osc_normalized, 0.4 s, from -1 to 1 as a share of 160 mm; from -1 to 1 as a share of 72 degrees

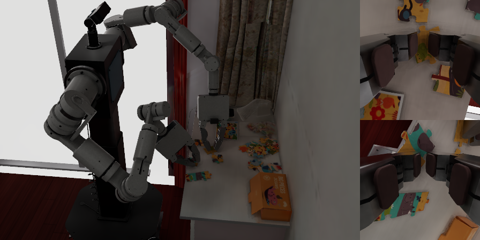R 454 -72 14, 47 31 -82, 70 44 57, 25. L 542 44 13, 6 -33 -94, -99 -17 0, 29. Camera 539 -1560 1284, -9 82 -56, 99 10 0

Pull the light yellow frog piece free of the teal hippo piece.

[0.000, 0.000, 0.000, 0.000, 0.000, 0.000, 0.48, 0.092, 0.065, 0.004, 0.000, 0.000, 0.000, 0.45]
